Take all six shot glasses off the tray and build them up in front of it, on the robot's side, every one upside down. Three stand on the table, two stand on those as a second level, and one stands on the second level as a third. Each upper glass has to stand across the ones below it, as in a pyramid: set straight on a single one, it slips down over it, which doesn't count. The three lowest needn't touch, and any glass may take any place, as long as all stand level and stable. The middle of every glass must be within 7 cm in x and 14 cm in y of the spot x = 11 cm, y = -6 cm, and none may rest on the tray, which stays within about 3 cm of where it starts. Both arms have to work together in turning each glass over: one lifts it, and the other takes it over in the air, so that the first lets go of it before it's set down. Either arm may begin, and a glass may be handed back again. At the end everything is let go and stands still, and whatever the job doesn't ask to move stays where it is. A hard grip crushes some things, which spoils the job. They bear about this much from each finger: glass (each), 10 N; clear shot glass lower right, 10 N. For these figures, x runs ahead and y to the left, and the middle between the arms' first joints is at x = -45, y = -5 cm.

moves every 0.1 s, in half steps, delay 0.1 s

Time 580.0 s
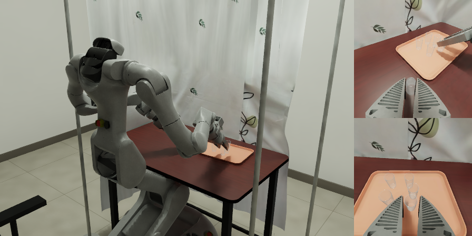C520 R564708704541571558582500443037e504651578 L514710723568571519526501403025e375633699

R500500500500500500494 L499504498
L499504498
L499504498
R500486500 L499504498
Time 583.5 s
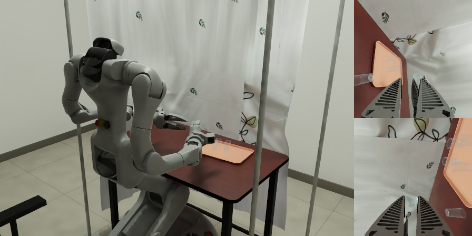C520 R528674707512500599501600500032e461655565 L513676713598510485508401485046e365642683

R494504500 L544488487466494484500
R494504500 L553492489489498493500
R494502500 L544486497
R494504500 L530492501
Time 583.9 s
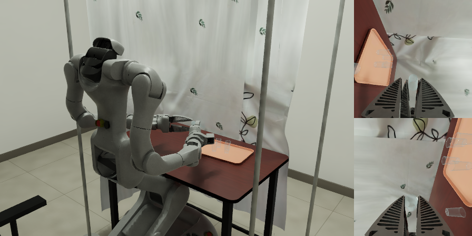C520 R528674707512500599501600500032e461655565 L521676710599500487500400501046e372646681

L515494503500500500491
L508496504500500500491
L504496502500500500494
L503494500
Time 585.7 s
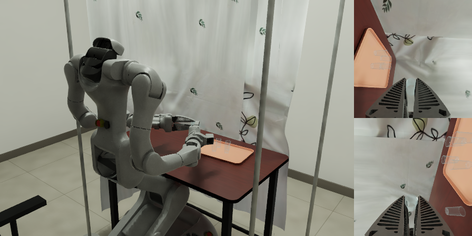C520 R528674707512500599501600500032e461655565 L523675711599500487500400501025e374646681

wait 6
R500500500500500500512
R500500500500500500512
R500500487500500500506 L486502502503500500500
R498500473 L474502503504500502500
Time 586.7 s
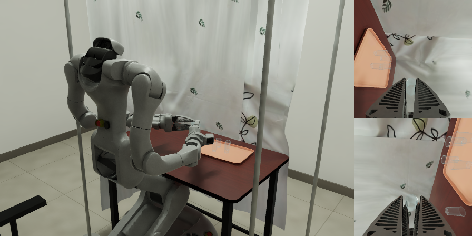C520 R527675707512500599501600500043e461655563 L523674711599500487500400500025e373645681

R502504459490498488500 L467512504523506512500
R507510452479494478500 L467518504542510522500
R515524469466490463500 L466522513556512529500
R522532489457486452500 L466528513561512532500
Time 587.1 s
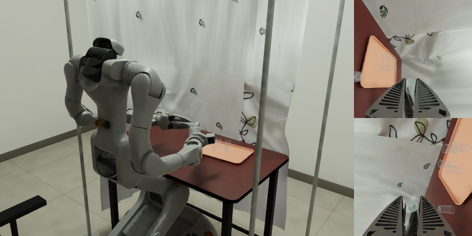C520 R528677699510512599515598486043e464655558 L517677712597516483512404475025e367642684

R535530504455486446500 L467532517564514532500
R544526515456486445500 L470534517565514531500
R542528525456484448500 L473534518565514531500
R547530528456484448500 L476532518565516531500
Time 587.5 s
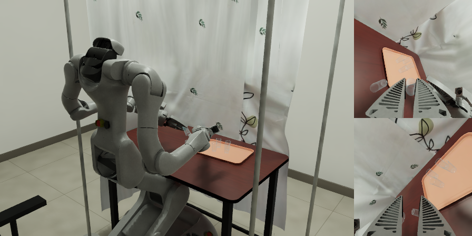C520 R535687701510541591550577460043e477655559 L510685715589545489527430434025e362636690

R553528531456486445500 L480534520565516531500
R554526533458486447500 L481534518565514531500
R553520531458486447500 L487532516565514531500
R553516529458486447500 L490530513564516530500
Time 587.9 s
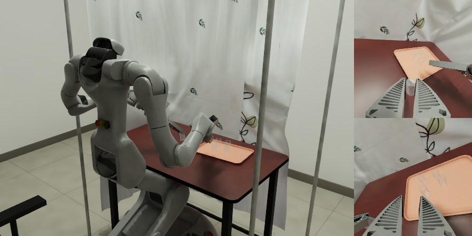C520 R542696706520563575577538448043e491655569 L506694718575566506530474408025e363631695

R545506525464488454500 L494540515546512521500
R540500519469490460500 L498554513529506512500
R527496514480494473500 L500546513512502505500
R520492512489496483500 L502530509
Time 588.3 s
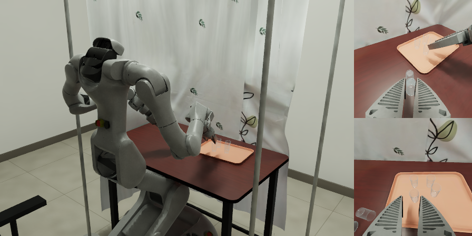C520 R548699710533571562586504449043e498653581 L505704719568572517526499403025e366631697

R514494507495498491500 L502514512
R508494504 L501504504
R506494500 L501500504
R507496499
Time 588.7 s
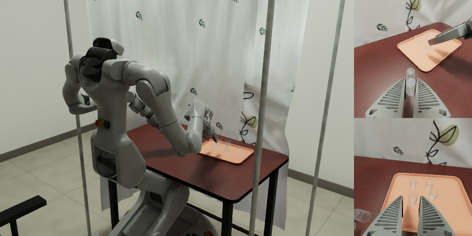C520 R549699710535571561587500450043e499652583 L505706720568572517526499403025e366631697

R507496499
R506496500
hold
hold
hold
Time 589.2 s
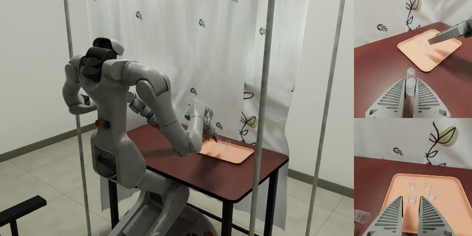C520 R549699711535571561587500450043e500652584 L505706720568571518526500403025e366631697

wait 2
R503506503
R505512506 L500502500
R506522516 L501504502
R510528521 L501504502
R511528522 L503504500
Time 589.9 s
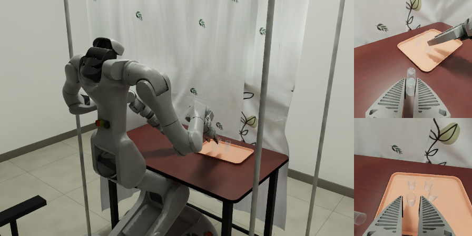C520 R551704712536571560587499450043e500652584 L505707720568571518526500403025e367631697

R511526522 L506504500
R507518518 L506506500
R503510513 L506506500
R499504508 L504506499
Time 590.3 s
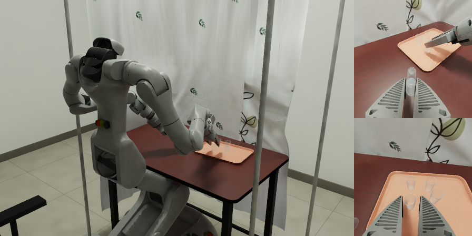C520 R553708715536571560587499450043e501651586 L506708721568572518526500403025e367631697

R497500505 L502506499
R497498505 L502506499
R497498505 L502506499
R497498505501500502495 L500506497
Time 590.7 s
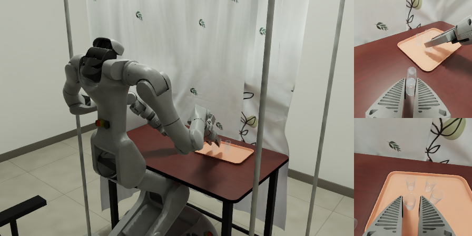C520 R553708715536571560587499450043e501651586 L506709721568571518526500403025e367631697

R497498505501500502495 L500504497
R495500504501500502492 L500502497
R497500503500500500494 L500502497
L500504497
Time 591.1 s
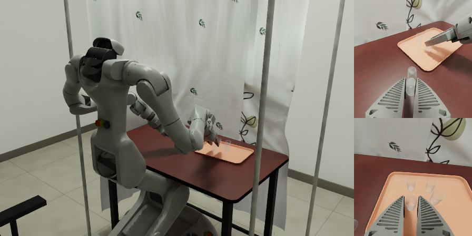C520 R553708716536571561587499450032e501651586 L506709721568571518526500403025e368631697

L500504497
R502488499 L500502497
R502474499
R500446500
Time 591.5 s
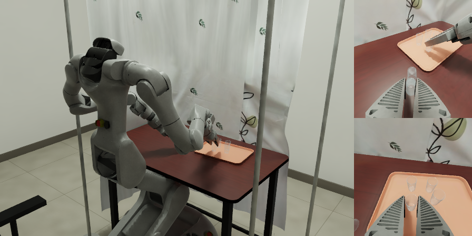C520 R552706716536571560587499450032e501651587 L506709721568571518526500403025e368631697

R503426500
R501436502
R500456503
R501480502
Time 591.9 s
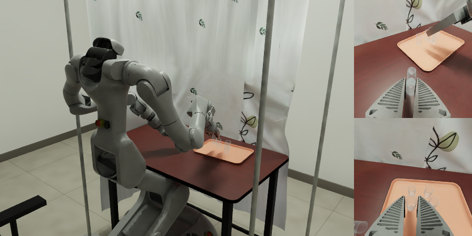C520 R552696716536571560587499450032e502650590 L506709721568571518526500403025e368631697

R503490500e510496497
R502496499e510498494
R504498499
hold
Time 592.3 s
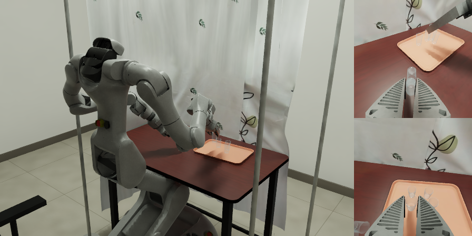C520 R553694716536571560587499450032e503649590 L506709721568571518526500403025e368631697

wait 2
R497488500504502505500 L499502498500500500512
R496476498508502509500 L499502498500500500512
R489470493521506522500 L497486500502498499508
R475474489531510537500 L494472500
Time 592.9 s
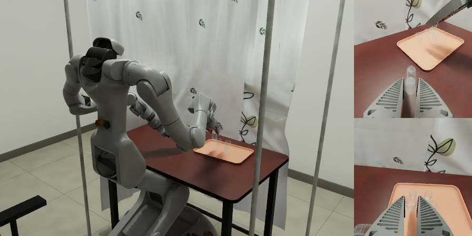C520 R552689716533569564586506449032e502650589 L506709721568571518526500403035e367631697

R465480483540514547500 L489448493490498495500
R454480479545514554500 L484432493479496491500
R444486474546514555500 L489442491460492481500
R441488474546516558500 L496458485446490473500
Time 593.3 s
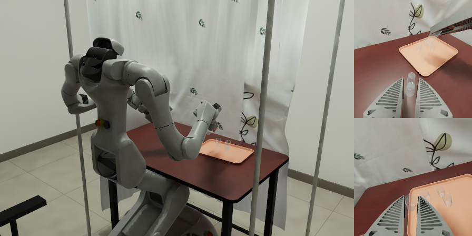C520 R544680714517553583569554452032e491654575 L505696719573567510529483406036e362630696

R440490472546516558500 L499464490440486472512
R443492472546516558500 L502464490439486471512
R448496473546516558500 L509460489437484469507
R455500475545518556500 L511460491439484471500
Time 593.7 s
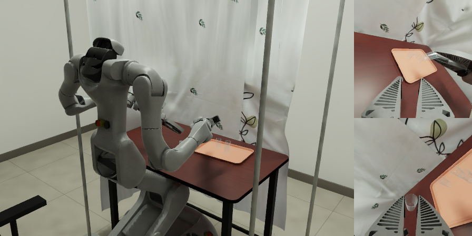C520 R533675711509525596535590473032e474656566 L505688716586550491528438427046e358632691

R468502477538516549500 L517460489437486469500
R479504481533512543500 L519462492437486469500
R491506486522510529500 L522468492437484469500
R497508490513506518500 L524470491437484469500
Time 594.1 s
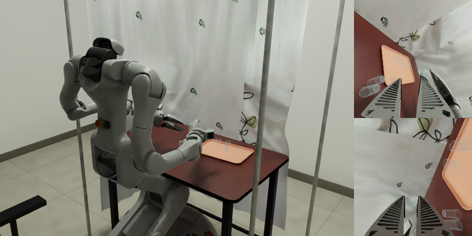C520 R528674708513505599506600494032e461655564 L510679714596523483516408464046e361638686

R499504493506504508500 L532476491440486472500
R500506494 L540480492443488472500
R502504496 L550486492467492483500
R502504496 L556492495490498495500
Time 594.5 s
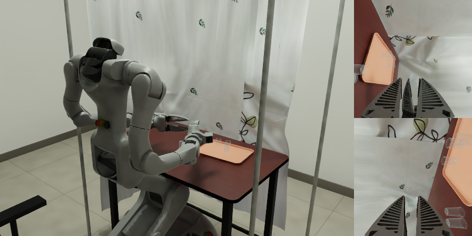C520 R528674707514502599503600497032e459655564 L517677710599502487502400500046e368644681

R502504496 L542488504
R500504497 L529492507
L515496508502498499490
L506496508502498499490
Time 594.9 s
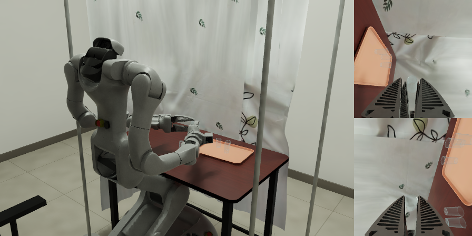C520 R527674707514503599503600497032e459655564 L523675710599500486500400501042e373646681

L502496506502498499495
L502496506
L501498504
L501498504
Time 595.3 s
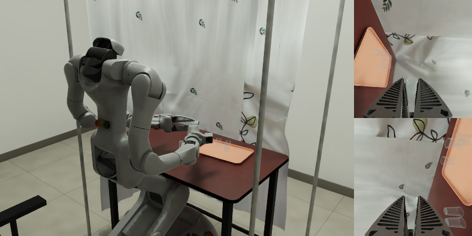C520 R527674707514503599503600497032e459655564 L523675711599500487500400501036e373646681

hold
L501498502
L501500502500500500494
L501500502500500500494
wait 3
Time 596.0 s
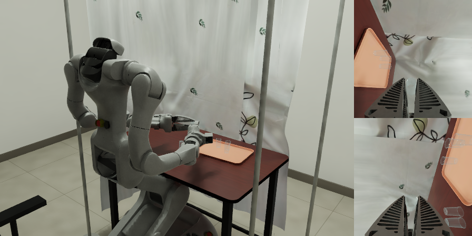C520 R527674707514503599503600497032e459655564 L523675711599500487500400500030e373646682

hold
L500500500500500500494
L500500500500500500494
hold
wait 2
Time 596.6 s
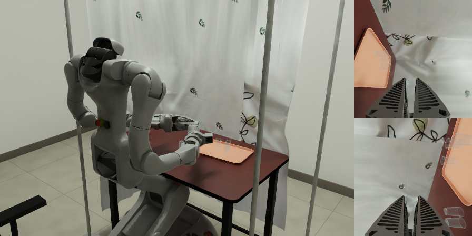C520 R527674707514502599503600497032e459655564 L523675711599500487500400500025e374646682

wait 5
R500500500500500500512
R500500500500500500512
R500500500500500500507
hold
hold
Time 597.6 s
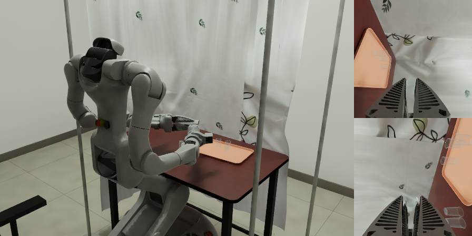C520 R527674707514502599503600497043e459655563 L523675711599500487500400500025e373645682

hold
R498500486 L487500500501500502500
R497500474 L473502502504500502500
R500506456489496491500 L460508505523506512500
R503508445482492481500 L454514505539510522500
R519520460469488466500 L451518507554512527500
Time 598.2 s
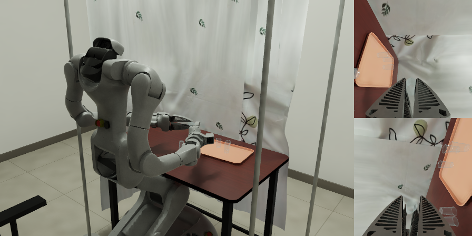C520 R530675699514508599510599491043e461654559 L517676713598509485507401485025e368643683

R530532480459484454500 L451526504561514532500
R553532497455484449500 L452528509564514532500
R565530508456484448500 L452530509564514532500
R574530516456484448500 L455534509564516532500
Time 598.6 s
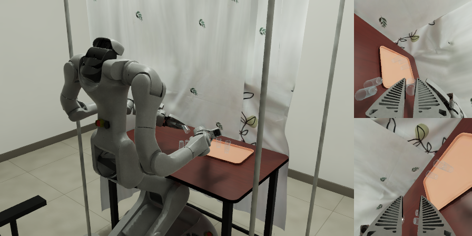C520 R539684696512535593543583464043e475655556 L508682714592538487524422443025e359636688

R575532523456482448500 L457536508564516532500
R577532529457482450500 L461540507564516532500
R580532530457484450500 L464540504564516532500
R576526528457484450500 L470540505564514532500
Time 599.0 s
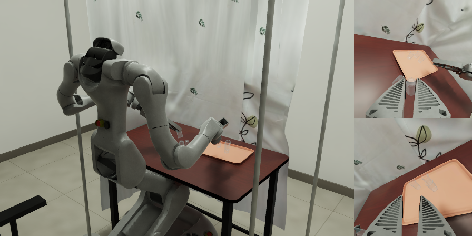C520 R552692700517555582568553450043e492654563 L502689717581559499530457415025e355630691

R573522528456484448500 L477536507563514531500
R559512524463488456500 L485548504544512521500
R547502518469490463500 L492558506527508514500
R530500511478492474500 L496550508512502505500
